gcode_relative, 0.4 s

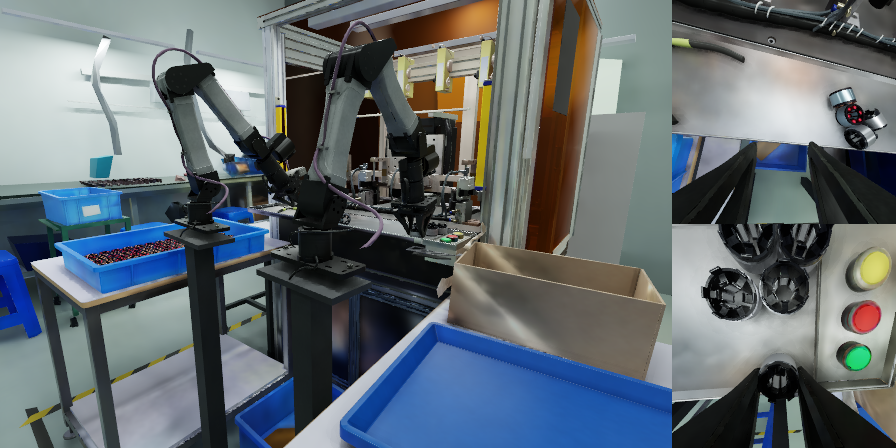R 370 -226 158, 22 -2 -98, 2 -100 2, 34. L 318 191 198, 64 -6 -76, 15 -97 21, 48. Camera -444 -705 376, 71 67 -21, 69 -73 0

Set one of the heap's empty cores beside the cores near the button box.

T1 G91 G1 X0.0 Y0.3 Z0.2 A0.1 B-0.3 C0.2 S49.5
T2 G91 G1 X22.8 Y-48.1 Z1.8 A-2.7 B-4.1 C6.3 S48.7
